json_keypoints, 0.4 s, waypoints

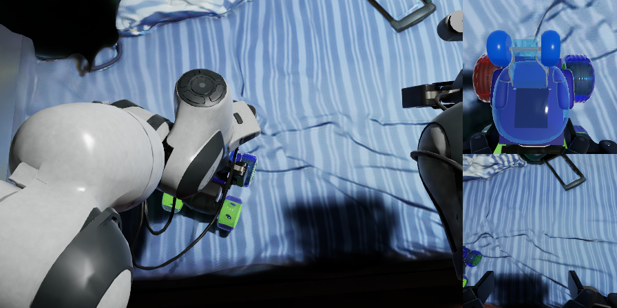R 346 -299 376, 46 4 -89, 1 -100 -3, 90. L 373 44 70, 4 0 -100, -39 -92 -1, 75. Camera -61 34 1095, 43 -3 -90, -7 -100 0
{"right": {"points": [290.9, -303.2, 482.8, 344.8, -244.0, 378.0, 346.4, -353.5, 374.2]}, "left": {"points": [368.3, 44.4, 190.3, 354.2, -0.1, 69.8, 391.6, 87.7, 70.9]}}

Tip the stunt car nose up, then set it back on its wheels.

{"left": {"points": [408.9, 25.1, 227.8, 364.7, 14.4, 113.3, 387.0, 65.2, 113.4]}}
